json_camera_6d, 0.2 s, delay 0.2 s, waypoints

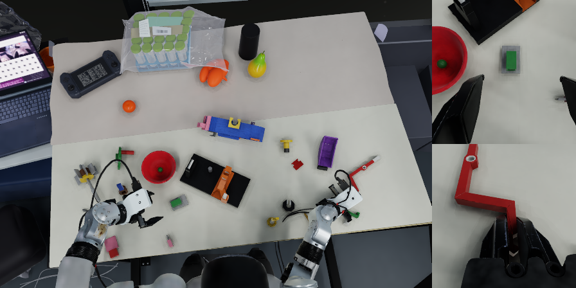R 425 157 1020, 75 -28 60, 54 78 -31, 8. L -168 171 903, 64 -1 77, 41 85 -33, 65. Camera 1021, -1 -36 -93
{"right": {"position": [0.425, 0.157, 1.020], "rotation": [0.376, -0.559, -0.739, 0.543, 0.779, -0.314], "gripper": 0.008}, "left": {"position": [-0.168, 0.171, 0.903], "rotation": [0.651, -0.525, -0.549, 0.412, 0.851, -0.325], "gripper": 0.065}}

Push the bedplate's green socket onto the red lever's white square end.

{"right": {"position": [0.425, 0.157, 1.019], "rotation": [0.380, -0.547, -0.746, 0.532, 0.789, -0.307], "gripper": 0.000}, "left": {"position": [-0.138, 0.172, 0.959], "rotation": [0.728, -0.424, -0.538, 0.301, 0.904, -0.305], "gripper": 0.065}}
